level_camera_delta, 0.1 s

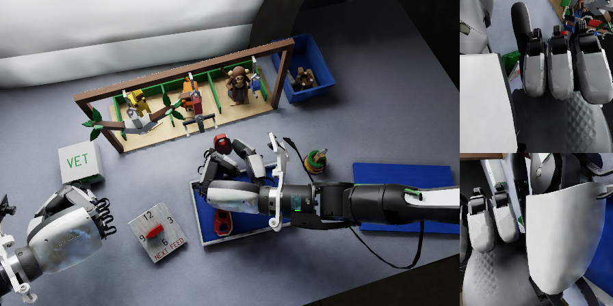R -13 589 244, -26 49 83, 95 -1 30, 33, tips 22 103 81, 26 47 88, 23 74 8, 41 72 -2, 58 70 -13. L -276 562 137, -17 87 47, 95 2 31, 29, tips 35 -100 70, 36 -49 77, 15 -76 6, 30 -74 -6, 46 -72 -18. Camera 636, 0 93 37, 100 0 0

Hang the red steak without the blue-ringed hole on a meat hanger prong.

R498498508503500502484t500501500i500500500 L500500500500500500504t500500500i500500500r500500500
